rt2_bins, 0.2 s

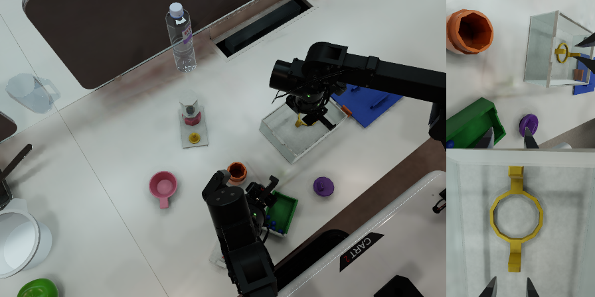R 392 -96 70, 2 -19 -98, -100 -7 -1, 22. L 284 142 141, 38 -60 -70, 15 -71 69, 22. Camera 206 291 772, 30 -21 -93, -57 -82 0

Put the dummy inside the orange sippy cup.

0 128 128 128 128 128 128 197 125 139 114 168 113 101 193
